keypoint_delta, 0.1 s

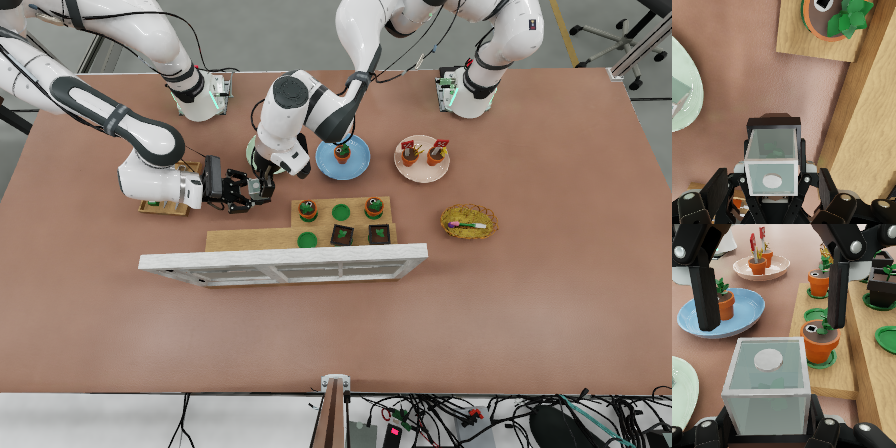R -258 818 392, 82 55 16, 19 0 -98, 61. L -233 749 394, -39 92 -7, 18 0 -98, 78. Camera 935, -2 94 33, 100 2 0

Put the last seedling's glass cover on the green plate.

R500500500503499485497500514 L493507502499501496495499504
